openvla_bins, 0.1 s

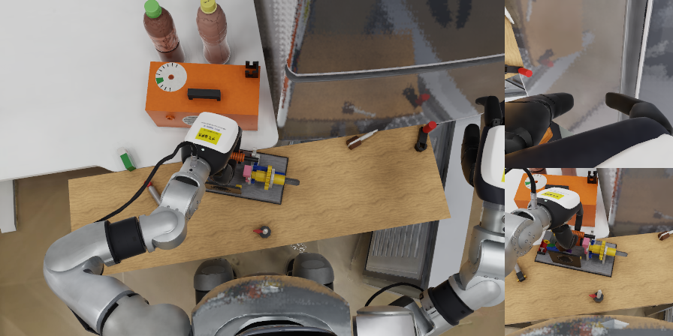R 374 -86 643, 1 -66 75, -4 -75 -66, 37, tips -19 96 190, -19 147 197, -18 100 111, -38 101 108, -57 106 101. L -38 -25 826, 34 22 91, 20 -97 16, 16, tips 10 105 187, 12 137 192, 12 102 112, 31 108 109, 49 113 101. Camera 891, 0 -21 -98

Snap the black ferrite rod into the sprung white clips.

128 128 128 128 128 128 99 128 128 128 128 128 128 128 128 128 128 128 128 128 128 128 128 128 128 128 128 128 0 128 128 128 128 128 128 128 128 128 128 128 128 128 128 128
